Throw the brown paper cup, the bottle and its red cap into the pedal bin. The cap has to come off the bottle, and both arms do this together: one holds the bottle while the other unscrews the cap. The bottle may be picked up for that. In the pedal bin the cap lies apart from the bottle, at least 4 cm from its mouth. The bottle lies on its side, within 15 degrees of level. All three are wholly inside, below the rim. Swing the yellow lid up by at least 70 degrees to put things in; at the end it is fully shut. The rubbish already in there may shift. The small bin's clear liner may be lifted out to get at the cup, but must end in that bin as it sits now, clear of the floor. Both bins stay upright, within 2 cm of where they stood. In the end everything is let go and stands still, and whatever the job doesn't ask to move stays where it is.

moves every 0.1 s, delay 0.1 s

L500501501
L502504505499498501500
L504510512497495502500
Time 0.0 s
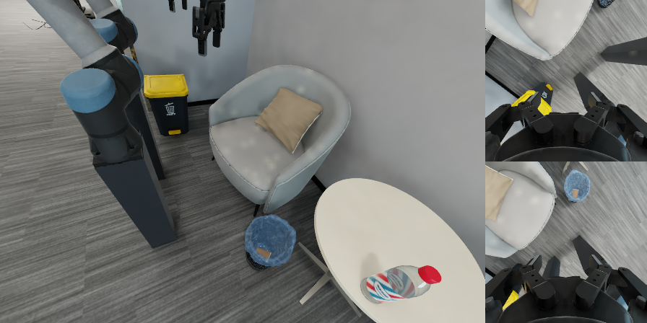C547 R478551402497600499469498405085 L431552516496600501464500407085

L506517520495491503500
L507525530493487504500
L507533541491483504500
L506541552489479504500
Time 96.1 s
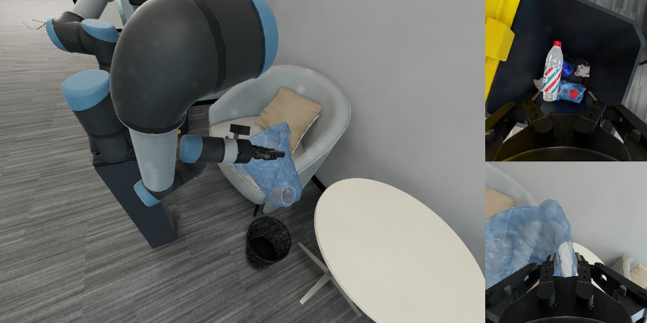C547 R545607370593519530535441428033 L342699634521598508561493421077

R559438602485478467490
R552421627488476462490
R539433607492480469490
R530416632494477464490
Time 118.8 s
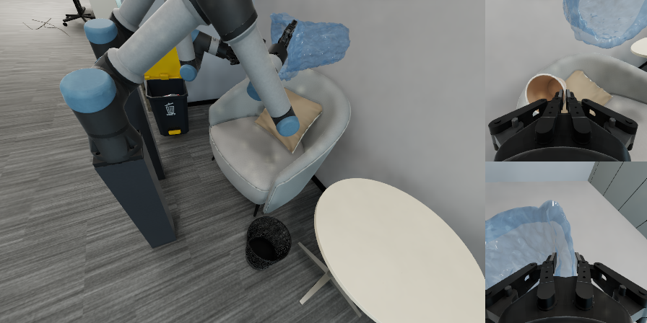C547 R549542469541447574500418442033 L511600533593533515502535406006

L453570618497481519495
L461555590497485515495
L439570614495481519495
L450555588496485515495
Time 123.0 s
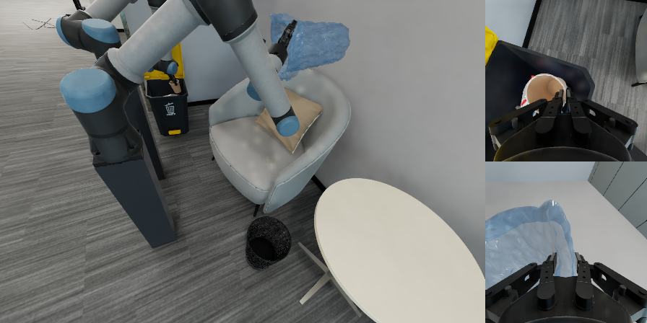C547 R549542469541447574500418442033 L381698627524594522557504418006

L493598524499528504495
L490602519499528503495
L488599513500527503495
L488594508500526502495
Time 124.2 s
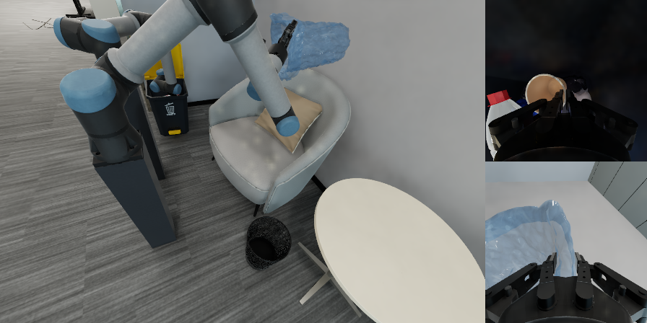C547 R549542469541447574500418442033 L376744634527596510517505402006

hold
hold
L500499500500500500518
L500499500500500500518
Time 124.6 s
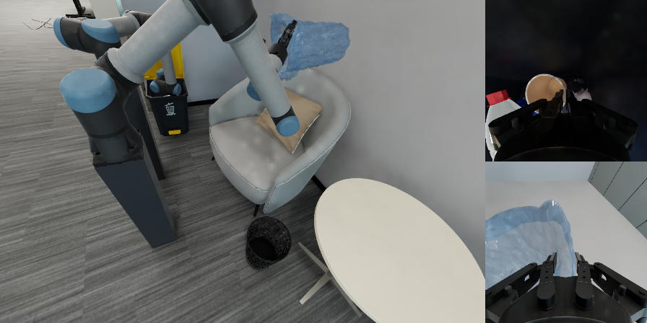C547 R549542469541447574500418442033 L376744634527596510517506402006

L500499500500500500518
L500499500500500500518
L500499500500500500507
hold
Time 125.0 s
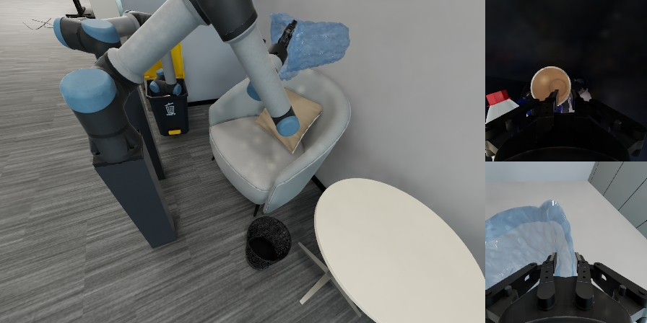C547 R549542469541447574500418442033 L376744634527596510517505402023

hold
hold
hold
hold
L501499501
L501499501
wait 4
L499489501498497500500
L496463500494490500500
L490427495488481500500
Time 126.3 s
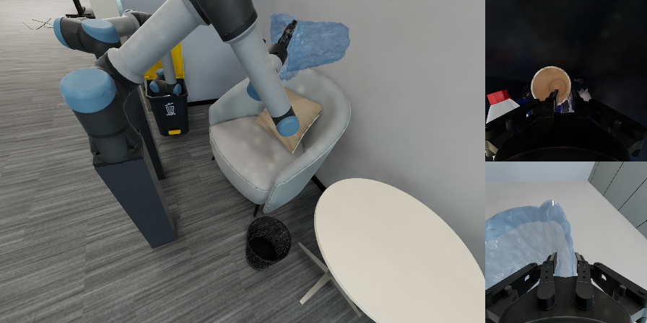C547 R549542469541447574500418442033 L376742634527596510518505402023

L483393485483472500500
L478371472480466500500
L481395474484472500500
L480400467484473500500
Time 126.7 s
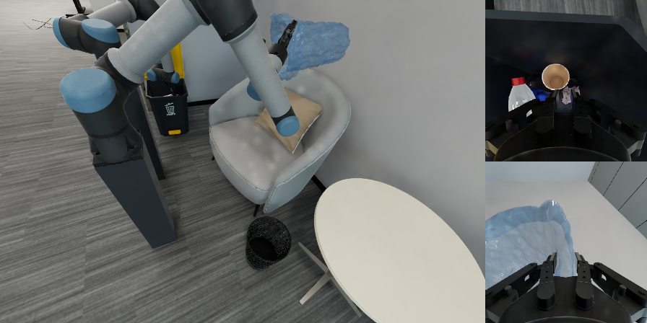C547 R549542469541447574500418442033 L373717631526597503540492409023

L483422469487478500500
L487446476491485500500
L491466483494490500500
L495483490497495500500
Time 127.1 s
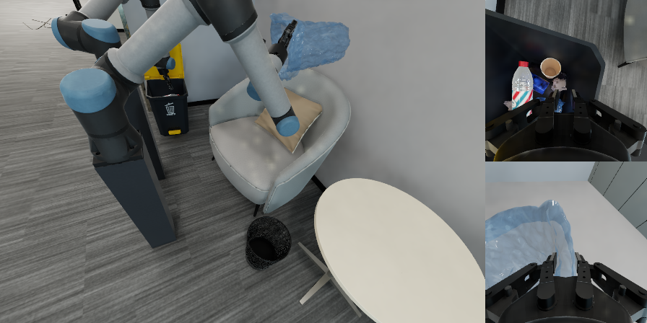C547 R549542469541447574500418442033 L369699625526596498554483418023

L497492494498497500500
L498497497
L498499498
hold
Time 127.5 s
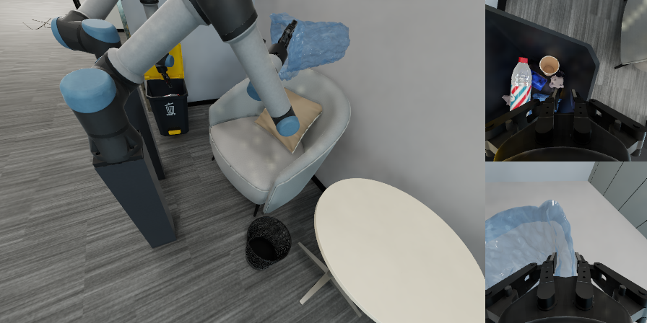C547 R549542469541447574500418442032 L369697623526596497556482419023

hold
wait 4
R504504494498502502490
R516517477495506506490
R530537449490513512490
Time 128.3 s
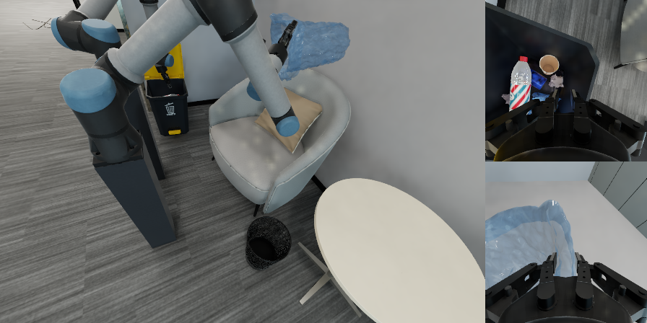C547 R550543468543449574500418443032 L368697623526596497556482419023

R543560415485520519490
R548583381481526527490
R537570398485522523490
R528583377484524528490
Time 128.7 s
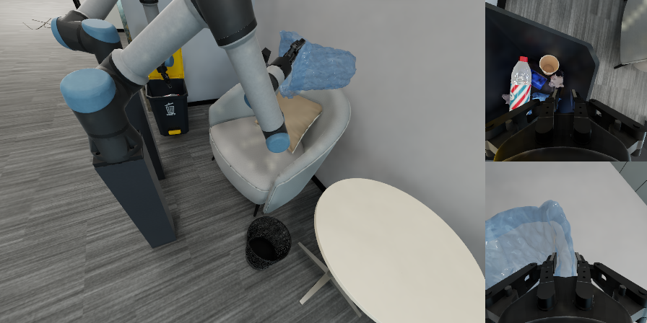C547 R560558447562467571506412454032 L368697623526596497556482419023

R515561408489517521490
R504576386488519527490
R498557413491514521490
R484573392492517528490
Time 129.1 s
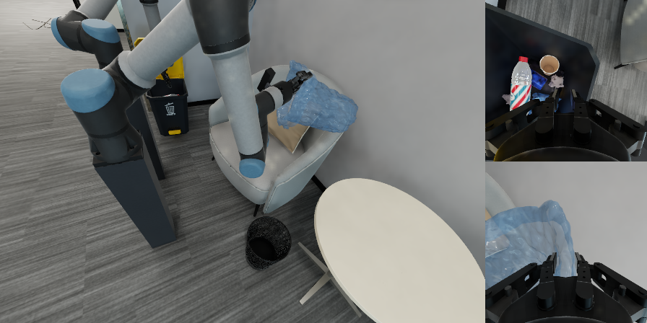C547 R564576422578489562517409461032 L368697623526596497556482419023

R465582380494518534490
R466566402496515528490
R449568400500515531490
R435563409504514530490
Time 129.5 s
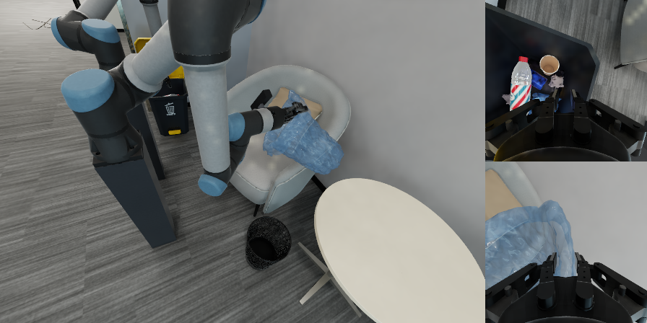C547 R558594396586512550534414462032 L368697623526596497556482419023

R425558417508514530490
R422548430511513528490
R429535448512511523490
R445522466510509516490
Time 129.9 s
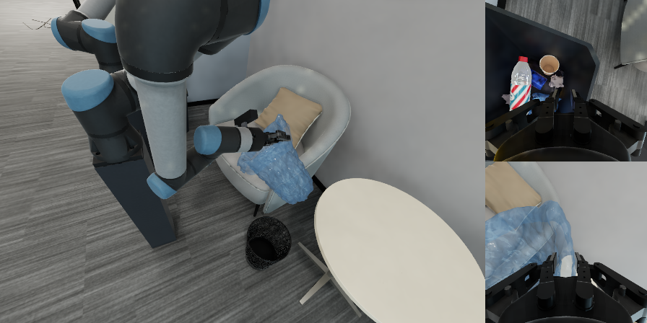C547 R541608376585531542550427453032 L368697623526596497556482419023

R464511480507506510490
R479505489504503505490
R489501495502502502490
R495499497
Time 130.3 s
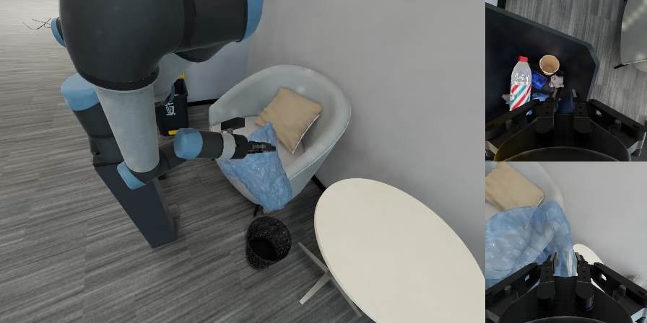C547 R532611371584536540553435446032 L368697623526596497556482419023

R498499499
hold
hold
R501502498
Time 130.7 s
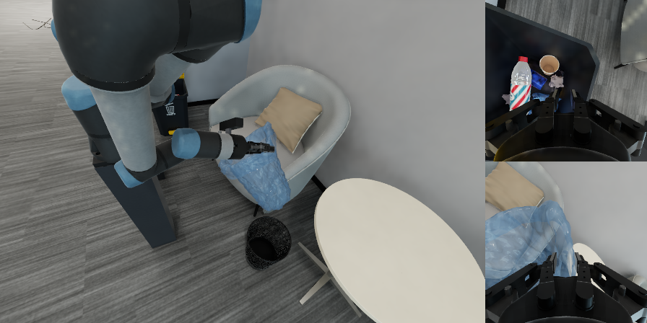C547 R532611371585536539553435446032 L368697623526596497556482419023

R506510494501499502490
R514522487502499503490
R523537478503499505490
R532553470504499507490
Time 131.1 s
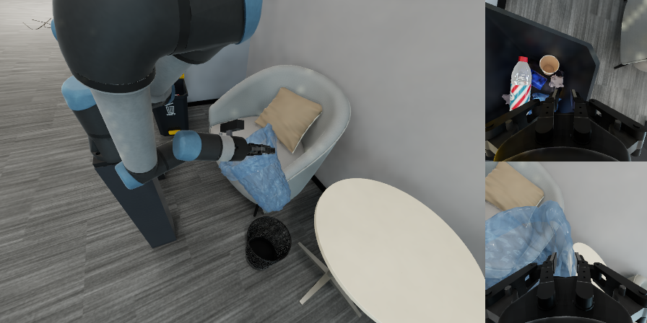C547 R534614369584537540554436445032 L368697623526596497556482419023

R541568462505499509490
R548582457506499511490
R554594452507498513490
R558604450508498515490
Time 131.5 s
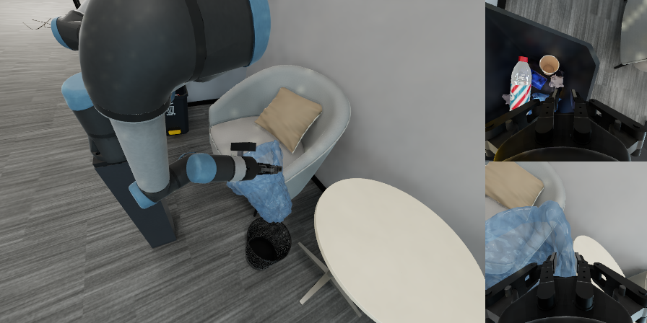C547 R544630359581541542559443443032 L368697623526596497556482419023

R545583462506498512490
R546588462506498513490
R547594462506497514490
R551606460507496516490
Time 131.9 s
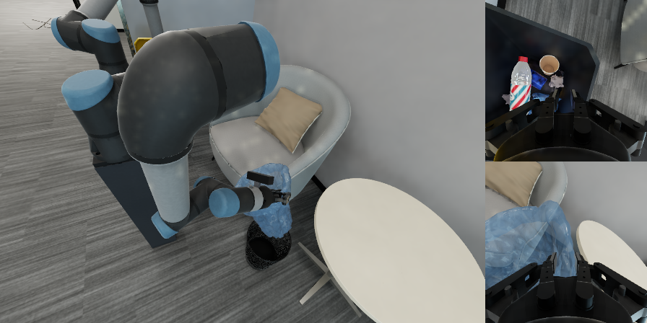C547 R556652349575547546566453441032 L368697623526596497556482419023

R553615460508496517490
R540591470507497513490
R538592473507496514490
R536592476507496514490
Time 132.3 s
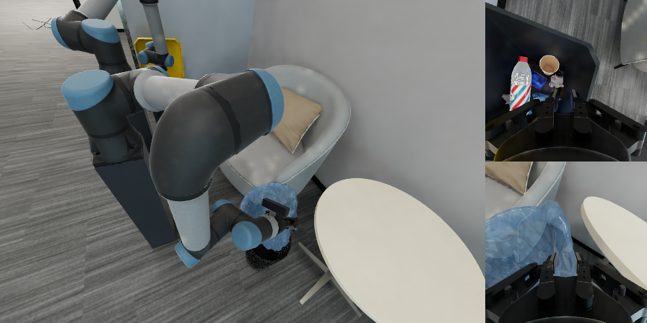C547 R567677340568553551572465440032 L368697623526596497556482419023

R536598478508495515490
R534600480508495516490
R530597483508495516490
R526590487507495516490
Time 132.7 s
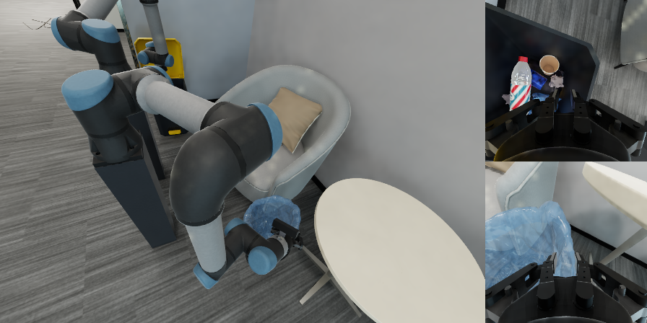C547 R576700334559558557578479441032 L368697623526596497556482419023

R521581492507495514490
R516570495506495513490
R512559498505496511490
R508547500504496509490
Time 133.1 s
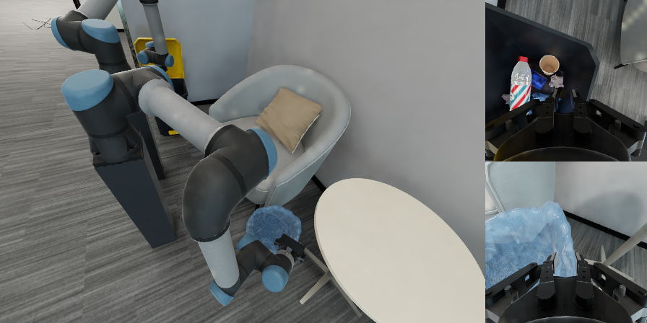C547 R581718331550561562582491443032 L368697623526596497556482419023

R505534501503497506490
R503522502502498504490
R501513502
R501508503
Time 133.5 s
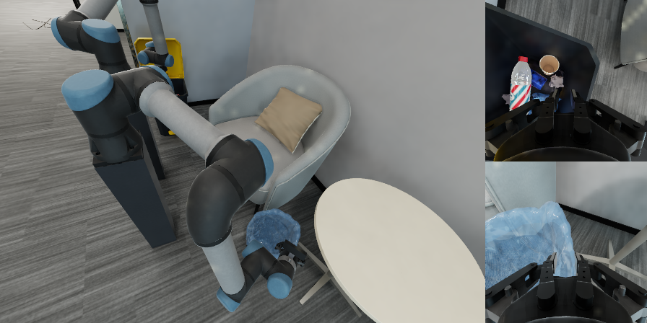C547 R582726331545561565583496445032 L368697623526596497556482419023

R500505503
R500503503
R500502502
R500501502
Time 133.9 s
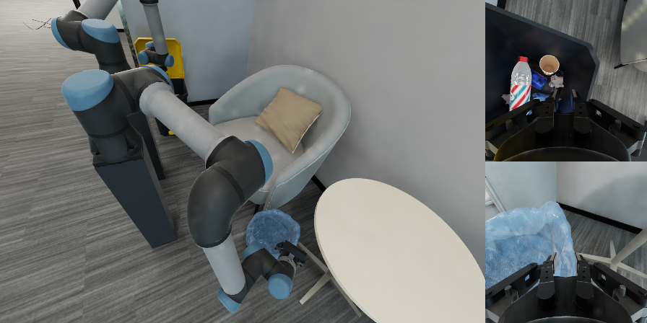C547 R582727331545561565584497445032 L368697623526596497556482419023

hold
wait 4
R500505499501500499490
R500510499502500498490
R500515499503500498490
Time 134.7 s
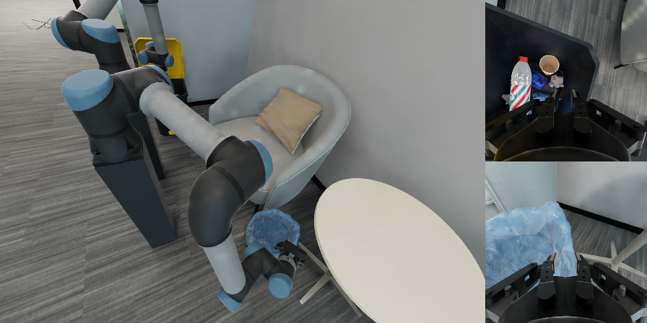C547 R582728332545561565584497445032 L368697623526596497556482419023

R500518499
R500520499
R500521499
R500521499
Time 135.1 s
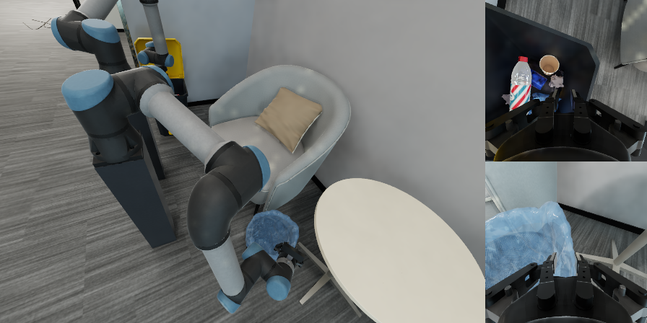C547 R582732332545559566584497446032 L368697623526596497556482419023

R500521499
R500521499
R500521499
R500519499
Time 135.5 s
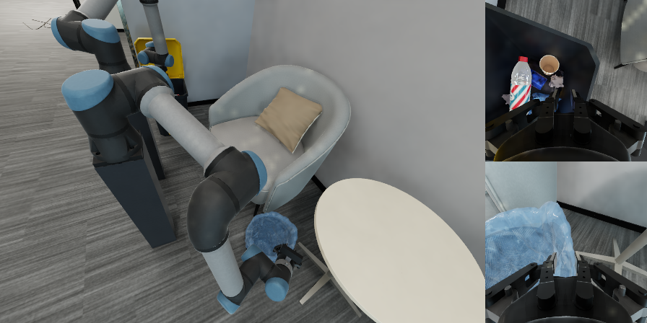C547 R582737332545559567584497446032 L368697623526596497556482419023

R500516499
R500513499
R500510499
R500507499
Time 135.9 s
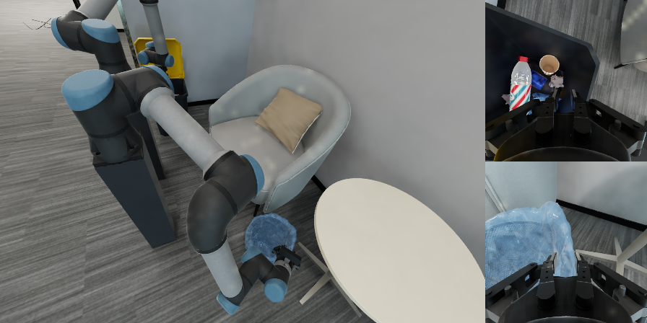C547 R582741332545559567584497446032 L368697623526596497556482419023

R500505499
R500503499500500500532
R500502499500500500532
R499501499500500500532
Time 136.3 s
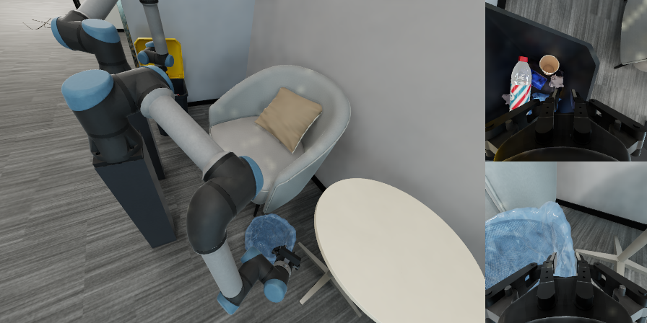C547 R582742332545559567584497445032 L368697623526596497556482419023

R499500499500500500532
R499497499500500500532
R499495499500500500518
R500489499500500500505
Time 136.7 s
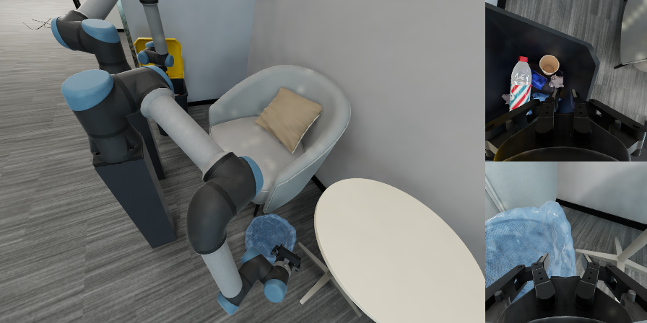C547 R582742332545559567584497446064 L368697623526596497556482419023

R501484499
R502479498
R503476498
R503475497499500499508
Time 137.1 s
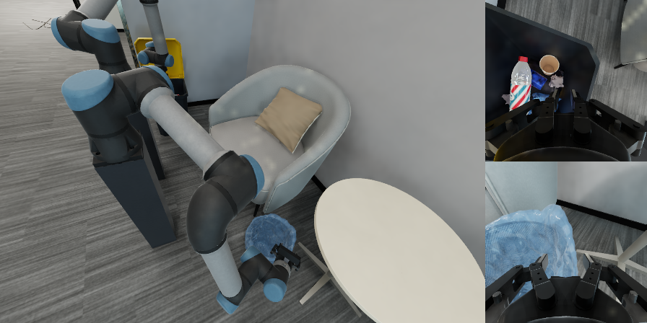C547 R581739332545559567584498446064 L368697623526596497556482419023

R503474497499500499508
R503473497499500499514
R503473497500500499514
R503473497500500500518
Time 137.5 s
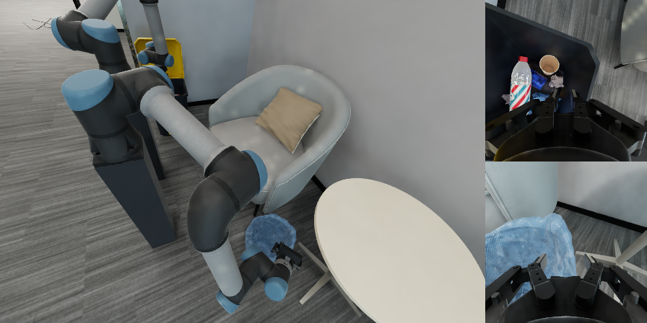C547 R581734332545559567584497446072 L368697623526596497556482419023

R503473497500500500513
R503478497500500500510
R503484497499500499507
R503489498
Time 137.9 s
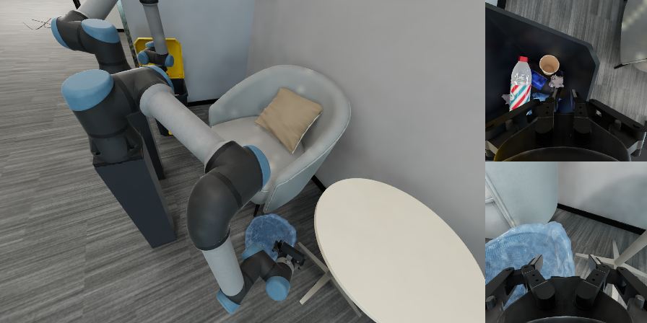C547 R581730332545559567584498446085 L368697623526596497556482419023

R503492498
R503493498
R503494498
R503495498
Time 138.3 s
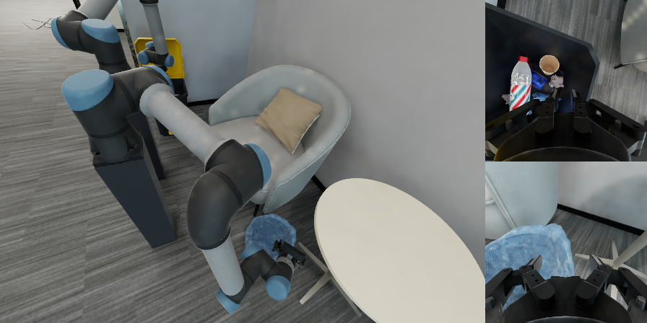C547 R581728332545559567584497446085 L368697623526596497556482419023

R502496498
R501498499
hold
hold
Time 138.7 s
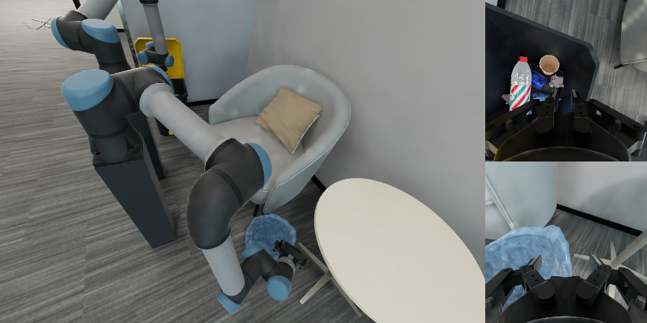C547 R582727332546559566584496446085 L368697623526596497556482419023

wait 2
L496500501499498500500
L484502501495493499500
L465503502489484497500
L443503502483474495500
L422501501476464492500
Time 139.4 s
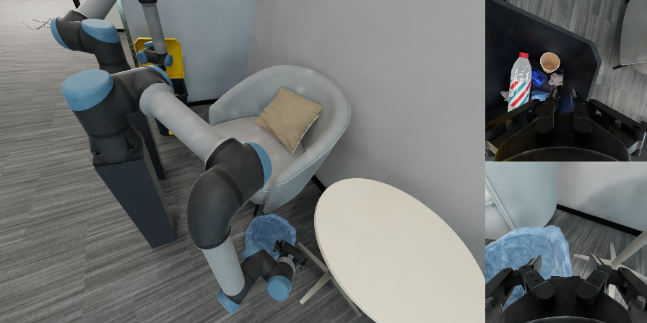C547 R582727332546559566584496446085 L363698623528596494562477425023

L403498497471455489500
L390492493466449487500
L382486487464445485500
L381480483464444484500
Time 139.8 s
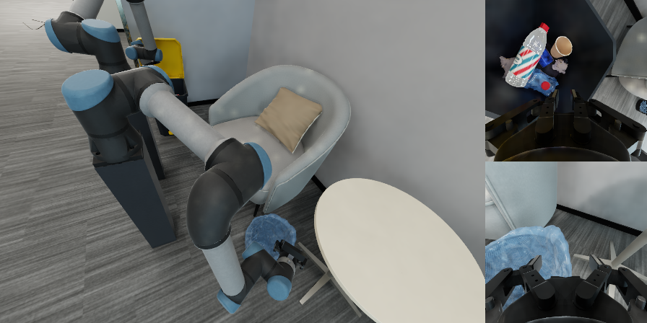C547 R582727332546559566584496446085 L340697622541590483581456461023

L385475479465446483500
L395473477469450484500
L410474478473458486500
L432479482480468489500
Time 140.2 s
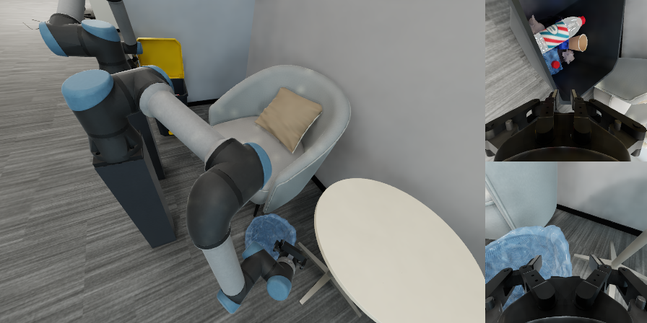C547 R582728332546559566584496446085 L313691617560578482580441512023

L455486488487479493500
L474493493493488496500
L486497496496494498500
L493500498498497499500
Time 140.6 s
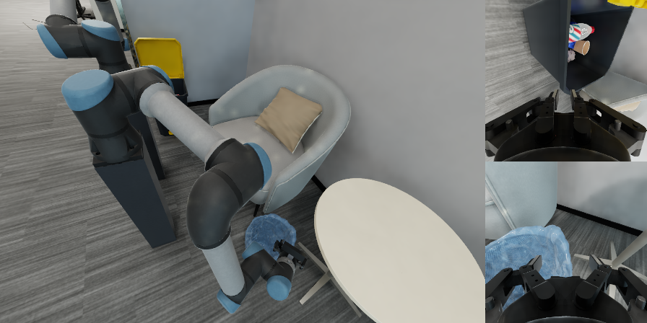C547 R582728332546559566584496446085 L303687614568572485572439532023

L496501499
L498502500
L498502500
hold
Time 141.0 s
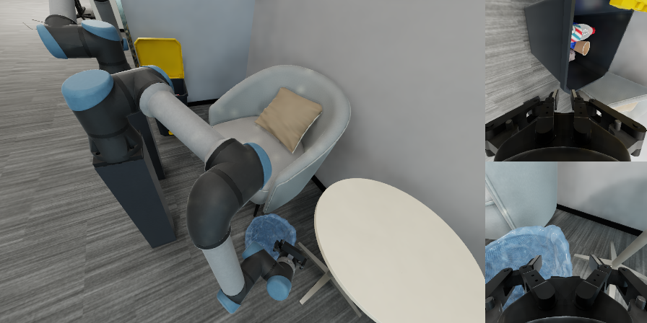C547 R582728332546559566584496446085 L302687614568572485572439533023

hold
hold
L501499502500499500500
L501497505499496499500
L501495511497492499500
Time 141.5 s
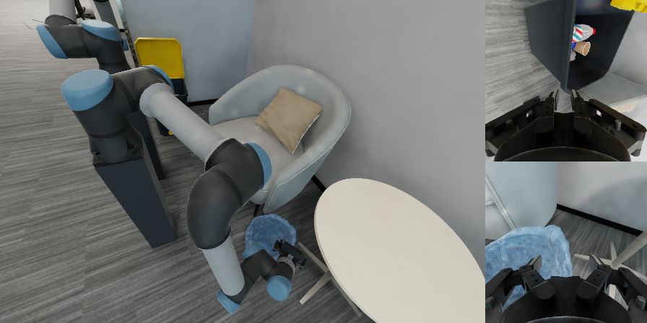C547 R582728332546559566584496446085 L302688614568571485571439534023

L501492518494487498500
L500489526491482497500
L499486533488477496500
L499482539486473495500
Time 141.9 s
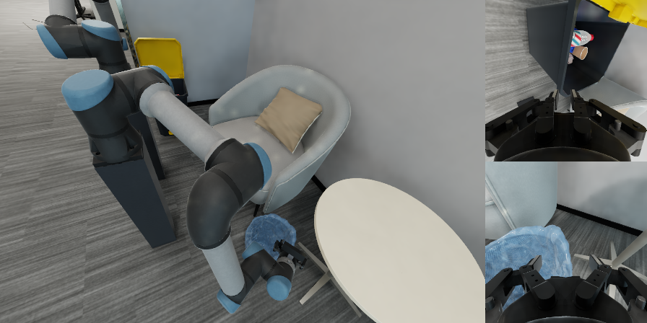C547 R582728332546559566584496446085 L302686619571569490566440545023

L498478543483469494500
L497475547481467492500
L496472549479465490500
L495469551478464488500
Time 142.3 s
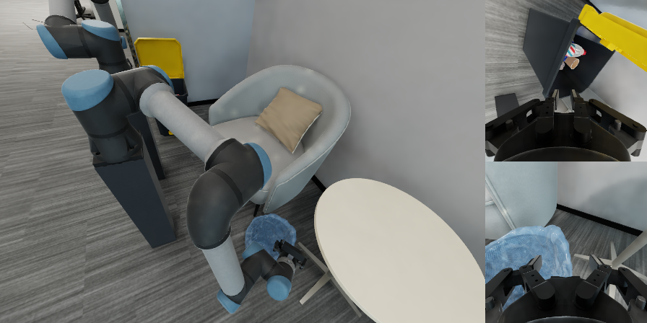C547 R582728332546559566584496446085 L302680629576565500547445569023

L495467551477464487500
L494465551476465485500
L493464549476467484500
L492464547476469483500
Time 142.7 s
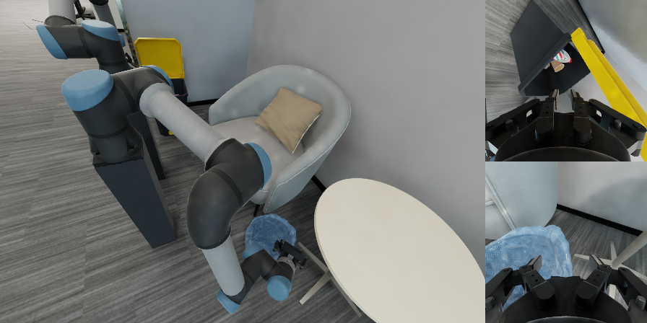C547 R582728332546559566584496446085 L300673642581557512518456588023

L491464543477472483500
L491466539479475484500
L492468534481478485500
L493472529484482486500
